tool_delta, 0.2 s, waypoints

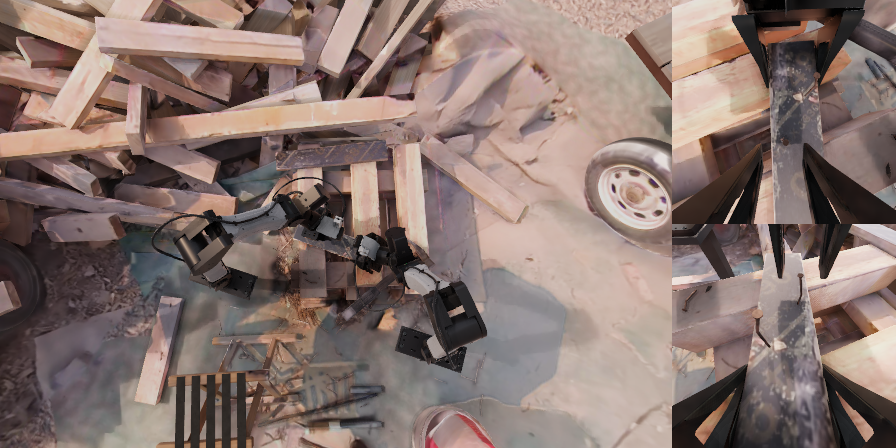R 75 1154 158, -73 64 25, 33 0 95, 75. L -15 1111 211, 54 82 -19, -36 1 -93, 42. Camera 1168, 0 98 21, 100 0 0

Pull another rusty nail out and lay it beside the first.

R471495503499489507459 L501501509496507499501
